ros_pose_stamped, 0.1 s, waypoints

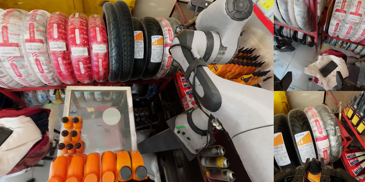R 386 -539 508, 51 -45 -74, -60 -80 7, 25. L 347 548 569, 46 -2 -89, 1 -100 3, 90. Camera 57 6 876, 33 -40 -86, -46 -86 23
right_pose: {position: {x: 0.3856, y: -0.5388, z: 0.5081}, orientation: {x: 0.889, y: -0.280, z: 0.331, w: 0.147}}
right_gripper: {position: 0.0253}
left_pose: {position: {x: 0.3473, y: 0.5485, z: 0.5691}, orientation: {x: 0.971, y: 0.007, z: 0.237, w: 0.011}}
left_gripper: {position: 0.0895}

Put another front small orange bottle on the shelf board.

right_pose: {position: {x: 0.3712, y: -0.5724, z: 0.5169}, orientation: {x: 0.865, y: -0.329, z: 0.336, w: 0.172}}
right_gripper: {position: 0.0001}
left_gripper: {position: 0.0896}
